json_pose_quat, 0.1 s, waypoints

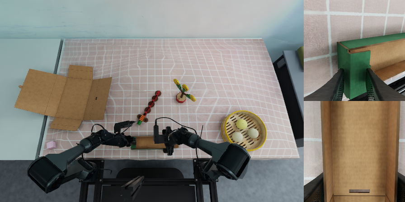R 135 -86 13, -1 26 -97, 100 2 0, 69. L 132 91 41, 1 -52 -85, 2 -85 52, 25. Camera 6 -21 1016, 35 0 -94, 0 -100 0
{"right": {"position": [0.135, -0.086, 0.013], "rotation": [0.093, -0.693, -0.709, -0.090], "gripper": 0.069}, "left": {"position": [0.132, 0.091, 0.041], "rotation": [0.272, 0.962, 0.009, 0.001], "gripper": 0.025}}

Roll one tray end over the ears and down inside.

{"right": {"rotation": [0.093, -0.694, -0.708, -0.090], "gripper": 0.064}, "left": {"position": [0.130, 0.087, 0.039], "rotation": [0.128, 0.988, 0.001, 0.090], "gripper": 0.024}}
